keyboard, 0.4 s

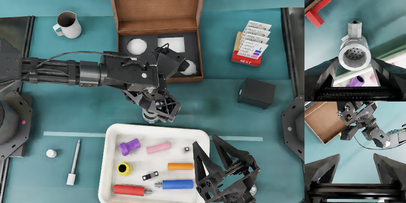R 106 576 80, -49 12 86, -75 -57 -34, 57. L -17 719 207, 1 100 1, 85 0 -52, 52. Camera 792, -2 95 30, 100 2 0

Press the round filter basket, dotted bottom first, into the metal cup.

L> a5 f6 s4 e1 j1 x41
